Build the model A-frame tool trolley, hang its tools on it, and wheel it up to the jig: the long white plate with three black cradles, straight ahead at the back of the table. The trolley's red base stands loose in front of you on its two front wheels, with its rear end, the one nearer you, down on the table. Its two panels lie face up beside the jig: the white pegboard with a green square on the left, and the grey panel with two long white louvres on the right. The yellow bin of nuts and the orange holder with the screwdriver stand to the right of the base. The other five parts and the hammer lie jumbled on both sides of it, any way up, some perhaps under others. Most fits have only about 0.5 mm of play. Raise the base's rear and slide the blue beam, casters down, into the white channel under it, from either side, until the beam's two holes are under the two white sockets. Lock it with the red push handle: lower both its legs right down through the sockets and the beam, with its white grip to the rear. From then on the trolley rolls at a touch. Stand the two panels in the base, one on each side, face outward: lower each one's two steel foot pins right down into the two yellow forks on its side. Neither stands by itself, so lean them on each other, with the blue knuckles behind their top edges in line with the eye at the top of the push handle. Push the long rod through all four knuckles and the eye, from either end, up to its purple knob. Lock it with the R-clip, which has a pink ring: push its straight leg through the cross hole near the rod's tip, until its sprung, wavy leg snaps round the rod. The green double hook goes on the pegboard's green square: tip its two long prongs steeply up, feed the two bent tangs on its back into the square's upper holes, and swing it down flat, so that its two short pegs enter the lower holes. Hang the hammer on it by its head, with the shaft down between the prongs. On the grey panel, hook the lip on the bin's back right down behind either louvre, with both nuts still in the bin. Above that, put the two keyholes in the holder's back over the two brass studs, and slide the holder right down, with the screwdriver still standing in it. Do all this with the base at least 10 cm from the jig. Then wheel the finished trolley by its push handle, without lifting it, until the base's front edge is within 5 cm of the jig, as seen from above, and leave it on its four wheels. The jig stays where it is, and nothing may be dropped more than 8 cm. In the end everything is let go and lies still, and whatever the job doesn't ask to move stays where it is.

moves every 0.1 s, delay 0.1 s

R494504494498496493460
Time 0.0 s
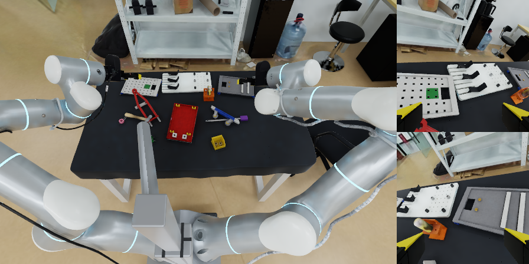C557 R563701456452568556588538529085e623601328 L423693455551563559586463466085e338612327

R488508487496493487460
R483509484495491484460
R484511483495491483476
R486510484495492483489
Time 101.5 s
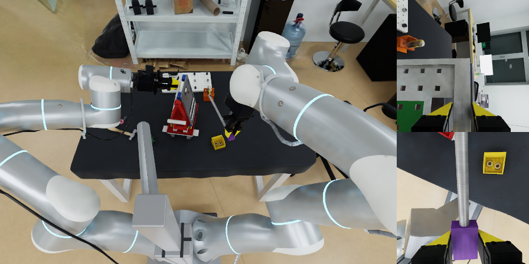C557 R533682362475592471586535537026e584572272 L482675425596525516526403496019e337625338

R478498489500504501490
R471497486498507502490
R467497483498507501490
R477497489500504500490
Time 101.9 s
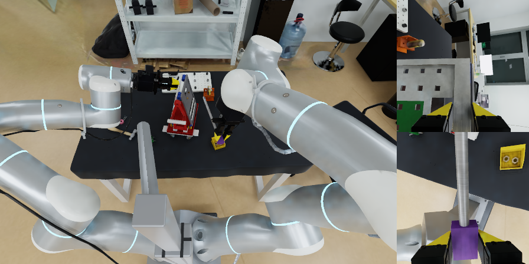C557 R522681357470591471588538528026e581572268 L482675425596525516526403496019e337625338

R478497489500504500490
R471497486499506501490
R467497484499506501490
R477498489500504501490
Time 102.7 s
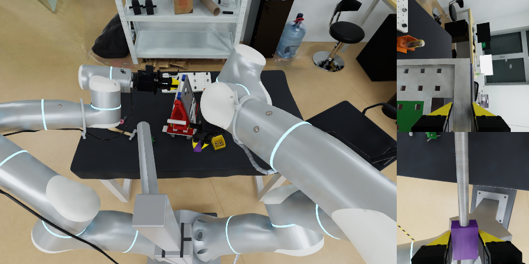C557 R500679347461588474590542509026e575573260 L482675425596525516526403496019e337625338

R478498489500503501490
R471497487499507501490
R466496484499507501490
R476497488500504501490
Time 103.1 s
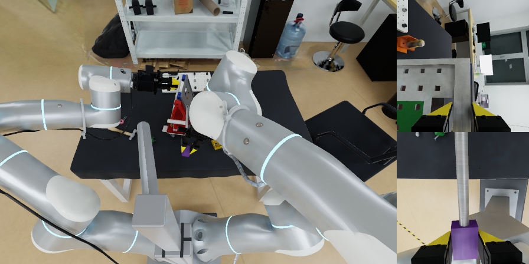C557 R489678342457587475590544500026e571575256 L482675425596525516526403496019e337625338

R479497490501503501490
R476497490500505501490
R476497488500504500490
R481498491500503500490
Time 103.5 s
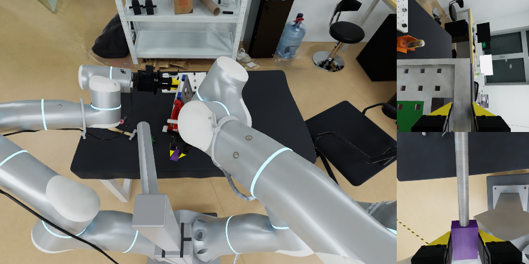C557 R480677338454586477589546492026e568576251 L482675425596525516526403496019e337625338

R484498493500503501490
R490498496
R494498502
R495498507
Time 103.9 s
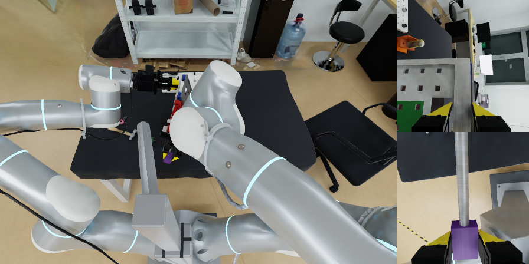C557 R475677335452585479588546489026e565577249 L482675425596525516526403496019e337625338

R496499509500501500490
R497499507
R497499506
R496499506500501500490
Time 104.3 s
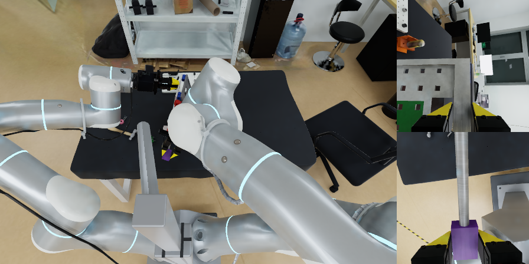C557 R474676338452585479588546488026e563577251 L482675425596525516526403496019e337625338

R496499506
R497499504
R498499502
hold
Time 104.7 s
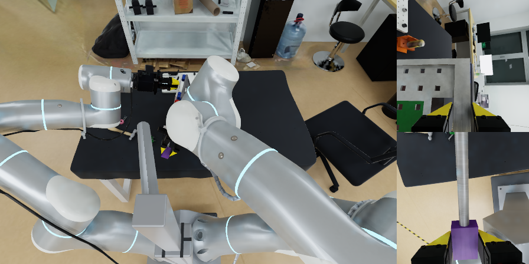C557 R473676340452585480588546488026e562576252 L482675425596525516526403496019e337625338

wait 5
R499500503
R499500506
R499500505
R500500502
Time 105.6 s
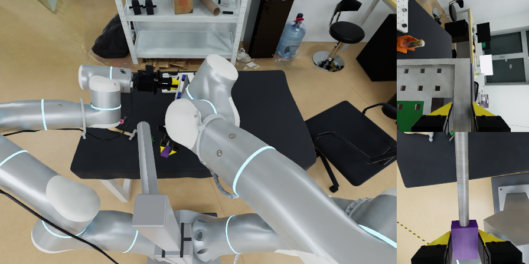C557 R473676341452585480588546487026e561576253 L482675425596525516526403496019e337625338

R500500502
R500500504
R501500505
R501500506
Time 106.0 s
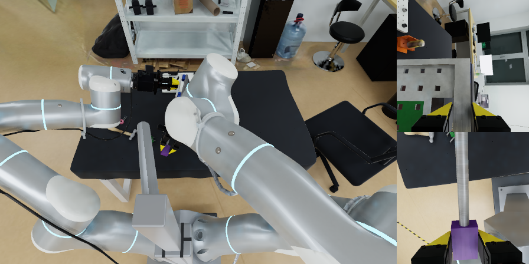C557 R473676342452585480588547487026e560576254 L482675425596525516526403496019e337625338

R501500506
R501500506
R502500508
R502500509
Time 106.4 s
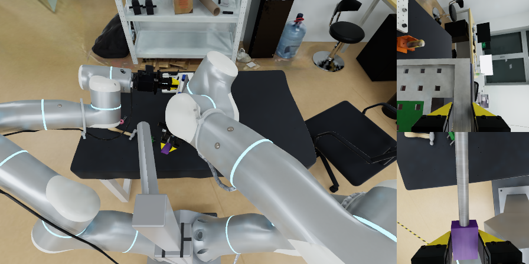C557 R473676345452585480588547488026e560576256 L482675425596525516526403496019e337625338

R502500511
R502500510
R502500511 L501500498
R502500512 L502501497
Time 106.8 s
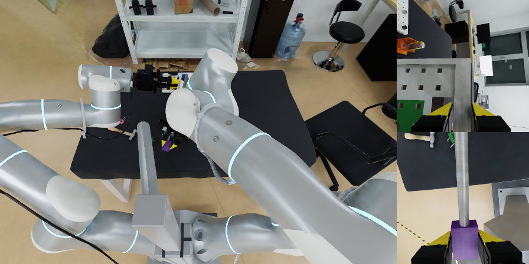C557 R473676347452585479588546488026e559576258 L481674426595525517526404496019e337625338

R502499514 L502502496
R502499513 L502502495
R503499514 L502502494
R500500500500500500490 L503503493
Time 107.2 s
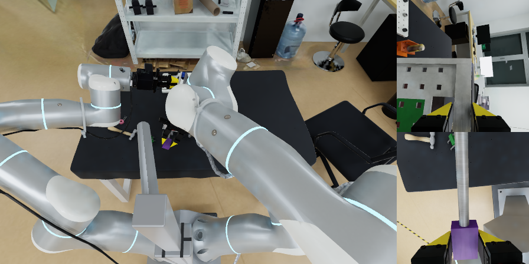C557 R473676349452585478588546488026e558575261 L481674427595525518526404496019e337625338

R500500500 L504503492
L504503492
R501500502 L504503493
R501500502 L504502493
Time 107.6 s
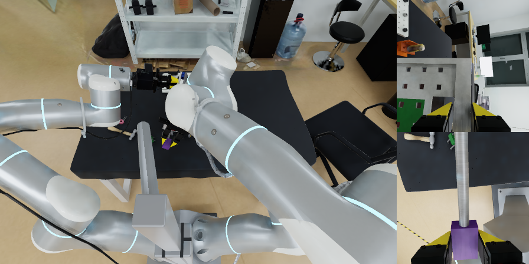C557 R473676349452585478588546488026e558575261 L481674427595525517526404496019e337625338

R500500500 L503502493
R500500497 L503503493
R500500495 L504503493
R500499494 L503502493
R500499494 L503502494
R500500494 L502502495
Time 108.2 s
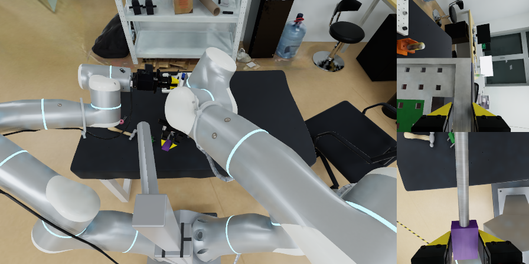C557 R473676348452585478588546488026e558575259 L481674426595525517526404496019e337625338

R500500494 L501501497
R500500494 L501500498
R500500494 L501500498
R500500493 L501500498
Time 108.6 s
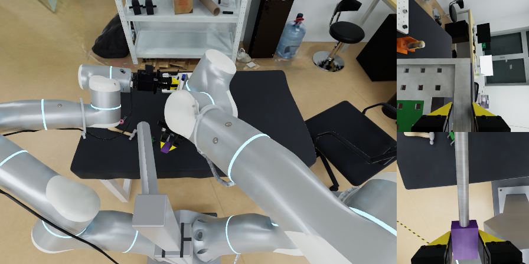C557 R472676345452585478588546488026e559576258 L481675425595525516526404496019e337625338

R501500493
R501500493
R500500494
R500500494
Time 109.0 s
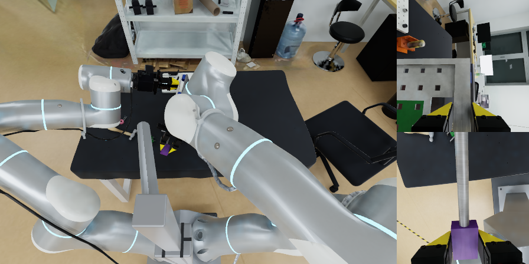C557 R472676343452585478588546488026e560576256 L482675425595525516526404496019e337625338

R500500493
R500501495
hold
hold
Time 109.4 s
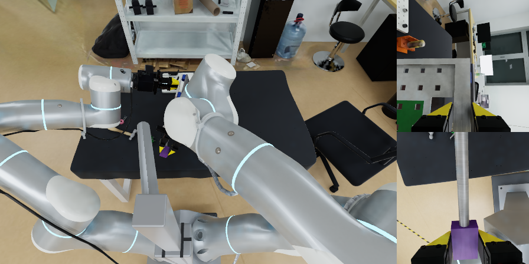C557 R472676341452585478588546488026e561576254 L482675425595525516526404496019e337625338

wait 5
L499499500
L497499500500500498490
L497499501
L498499501
hold
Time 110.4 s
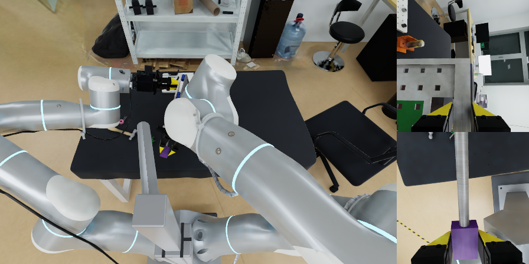C557 R472676341452585478588546488026e561576254 L481675425596524516524403496019e336625338

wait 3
R499500503
R498500505
R497500506
R497500506499501500490
R498500504
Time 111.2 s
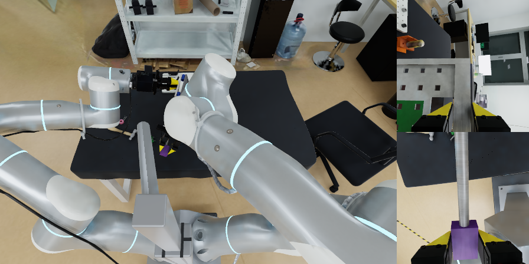C557 R472676342452585478588547488026e560576255 L481675425596524516524403496019e336626338

R499500502
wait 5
R500499502
R500499504
R500500506
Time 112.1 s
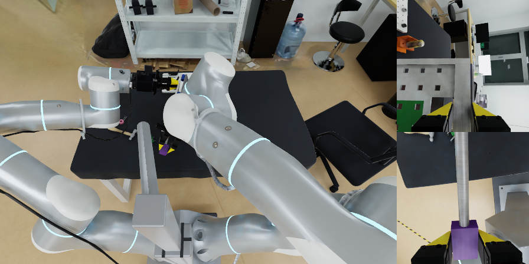C557 R471676343452585478588546487026e559576257 L481675425596524516524403496019e336626338

R501500506
R501500506
R501500506
R501500508
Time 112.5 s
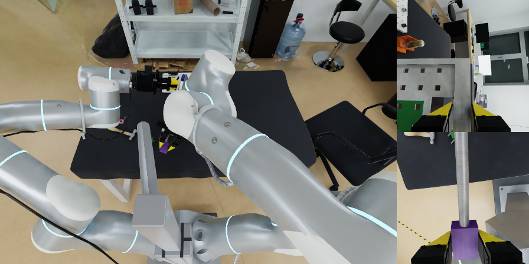C557 R471676346452585478588546486026e558576258 L481675425596524516524403496019e336626338

R502500510
R502500511
R502499513
R502499514
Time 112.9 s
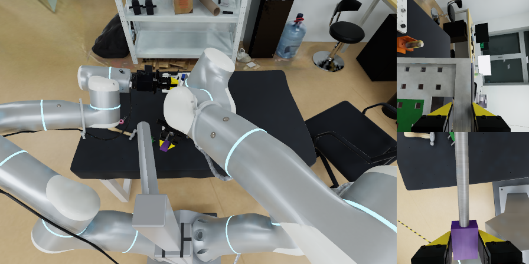C557 R471676348452585477588546487026e558575261 L481674425596523516524403496019e336626338

R503499515
R500500500500500500490 L500502498
R500500500 L501502497
L502502496
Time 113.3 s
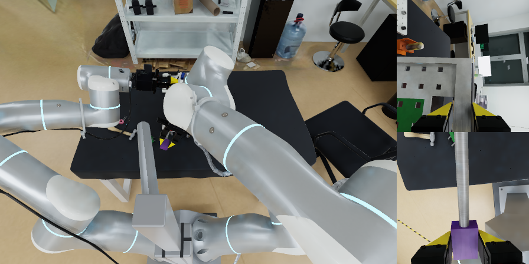C557 R471676349452584476588546487026e557575262 L480674426596523517524403496019e336626338

R501500502 L501502497
R501500502 L501502497
R501500500 L501502498
R500500497 L501502498
R500500496 L501502498
R500500495 L500501498
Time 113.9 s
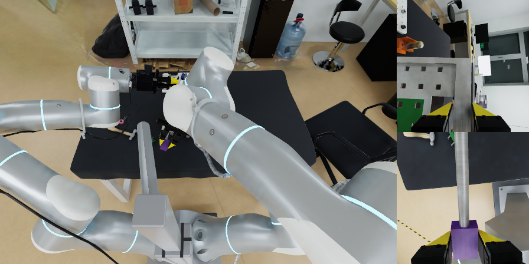C557 R471677348452585476588546487026e557575261 L481674426596523516524403496019e336626338

R500500495
R500500495
R500500495
R500500494
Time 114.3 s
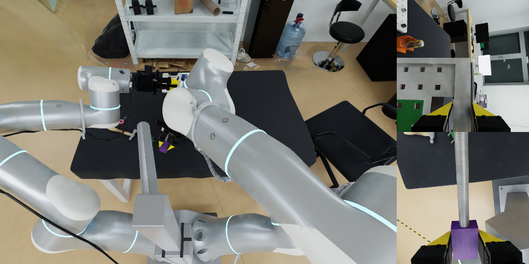C557 R471677346452585476588546487026e558575260 L481674425596523516524403496019e336626338

R500500495
R500500495
R500500495
R500500495
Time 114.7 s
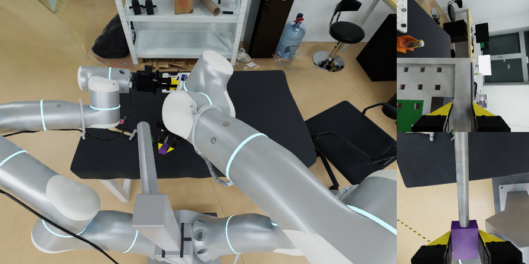C557 R470676344452585476588546487026e559576259 L481674425596523516524403496019e336626338

R501500497
hold
hold
hold
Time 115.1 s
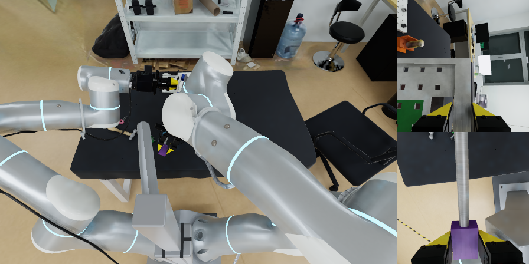C557 R470676343452585476588546487026e560575258 L481674425596523516524403496019e336626338

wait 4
R500500500501500505490
R500500500501500511490
R502501498500500512490
R503502498500500512490
R502501499500500512490
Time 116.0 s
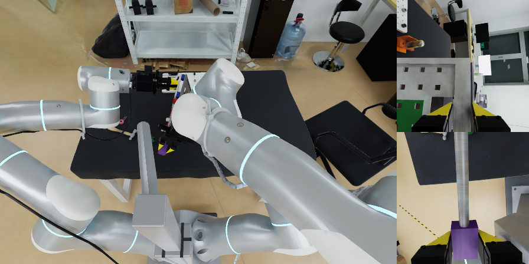C557 R470676343440577479580559489026e565574259 L481674425596524516524403496019e336626338

R503502499500501512490
R502502499500501507490
R502502498
hold
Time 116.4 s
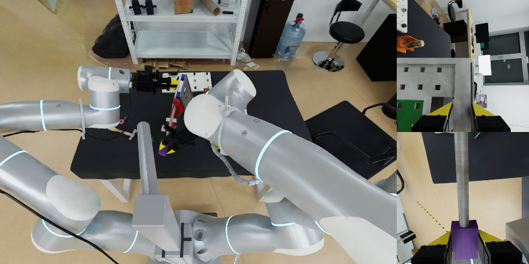C557 R471676343431569480572568489026e571573262 L481674425596524516524403496019e336626338

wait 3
R500498500
R501495500 L499500500
R501495500
R500497500
hold
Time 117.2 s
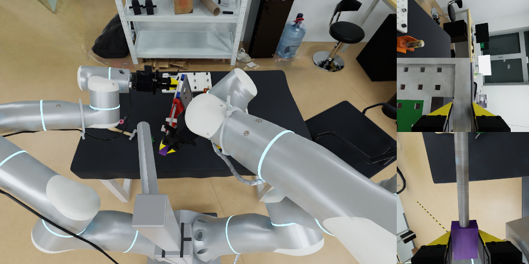C557 R471675343431569480572569489026e572573262 L481674425596523516524403496019e336625338

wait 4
R500499502
R500499504
R501500506
R501501506
R501501506
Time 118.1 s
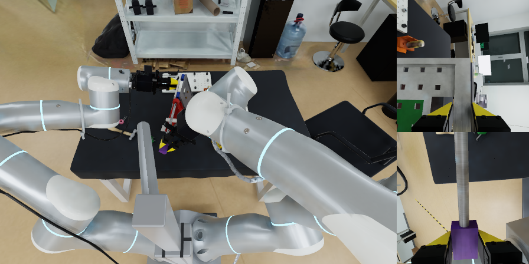C557 R471675344431569480572569489026e572573262 L480674425596523516524403496019e336625337

R501501506
R501501508
R501501510
R501501511
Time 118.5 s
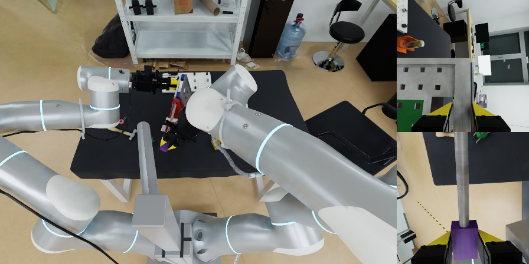C557 R471675347431569480572569489026e571573264 L480674425596523516524403496019e336625337

R501500509
R501500509
R501501509
R501501511
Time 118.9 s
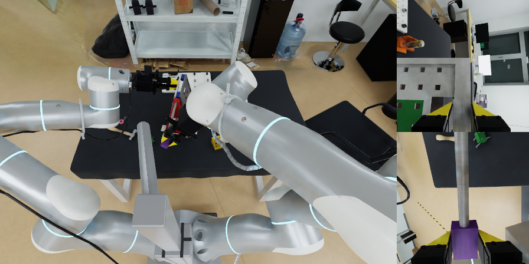C557 R472675350431569480572569489026e570573267 L480674425596523516524403496019e336625337

R501501509
R501501509
R501501509
R501501511
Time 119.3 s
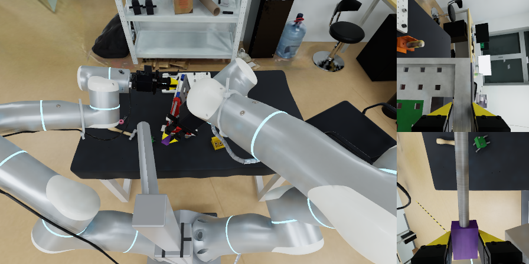C557 R472675354431569480572569489026e569573270 L480674425596523516524403496019e336625337

R501500509
R501500509
R500501510
R500501511
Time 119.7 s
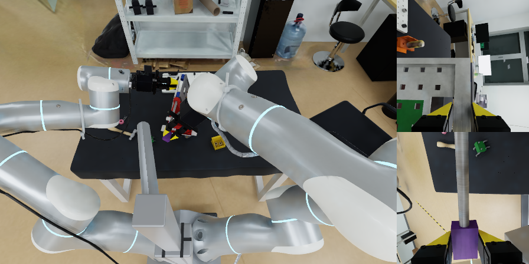C557 R473675357431569479572569489026e568573272 L480674425596523516524403496019e336625337

R501501510
R501501509500500498490
R501500510499500495490
R501500512499500494490
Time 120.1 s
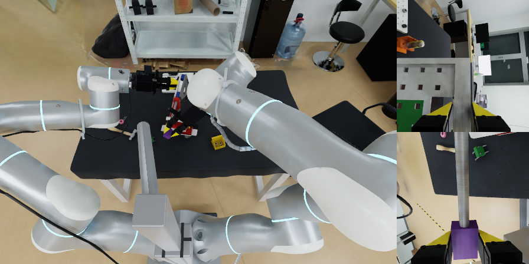C557 R473675361432571479573567489026e566573275 L480674425596523516524403496019e336625337

R500501510500500496490
R500501509500500495490
R501501509499500493490
R500501511500500493490
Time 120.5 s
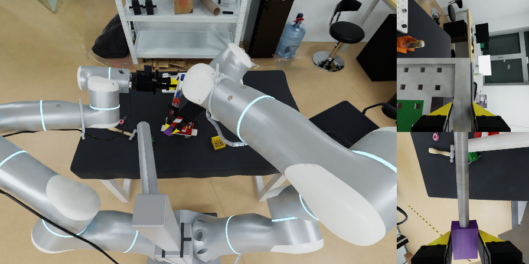C557 R474675364438575478578561488026e561573276 L480674425596523516524403496019e336625337

R500501511500500494490
R500501510500500494490
R500500510499500493490
R500500511499500492490
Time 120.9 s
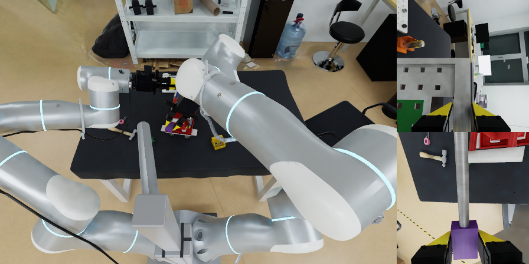C557 R474675368445581477584553487026e556574278 L480674425596523516524403496019e336625337

R500501511500500494490
R500501510500500494490
R500501510499500493490
R500501511500499493490
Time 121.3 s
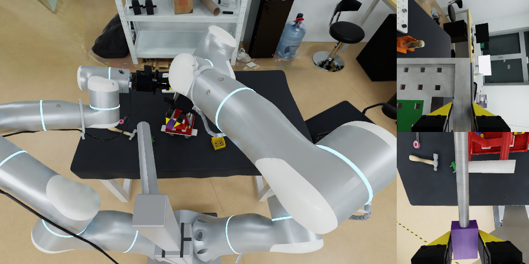C557 R475675371453585476588545486026e551575280 L480674425596523516524403496019e336625337

R500501510500499494490
R500500510500500495490
R499500511500500496490
R500500511
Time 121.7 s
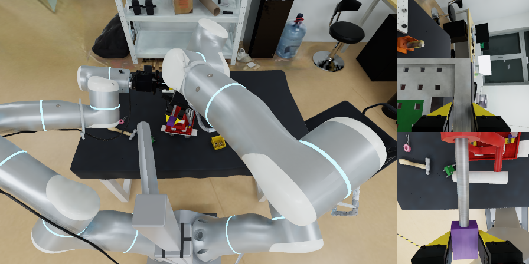C557 R476675375461589475592537486026e546577282 L480674425596524516524403496019e336625337

R500500509500500498490
R500501508
R499501509
R500501510
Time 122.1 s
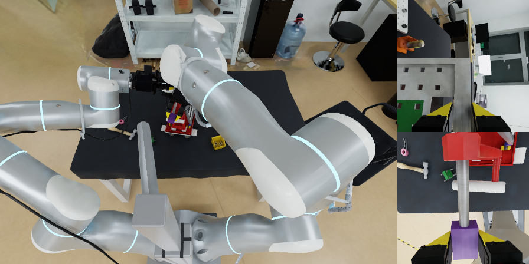C557 R476675378463589475593535486026e545577285 L480674425596524516524403496019e336625337

R500500509
R500500509
R500501510
R501501511
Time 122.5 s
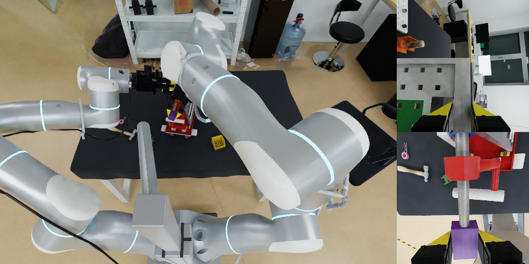C557 R477675382463589475593534486026e544578288 L480674425596524516524403496019e336625337

R501501509
R500500509
R500501510
R501501511
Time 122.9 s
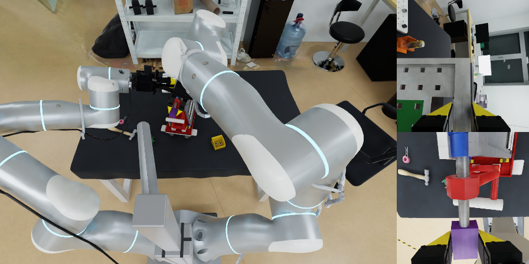C557 R477675386463589475593534486026e543578291 L480674425596524516524403496019e336625337

R500500509
R500500508
R500501510
R501501511
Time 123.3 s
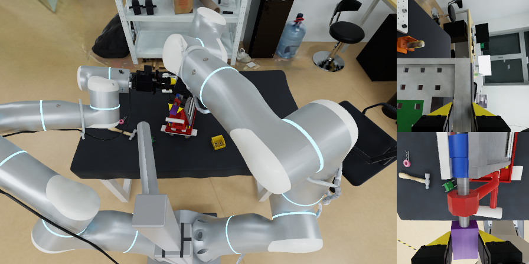C557 R478675389463589475593534486026e543579294 L480674425596524516524403496019e336625337

R500500509
R500500507
R500501507
R500501506
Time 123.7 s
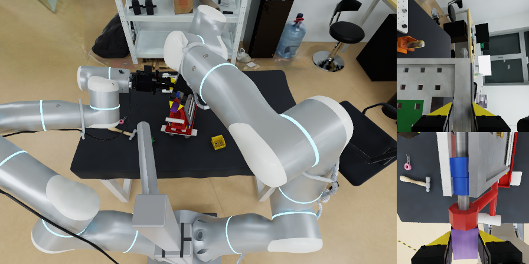C557 R478675392463589475593534486026e542580297 L480674425596524516524403496019e336625337

R500501504
R500501503
R500501504
R500501505
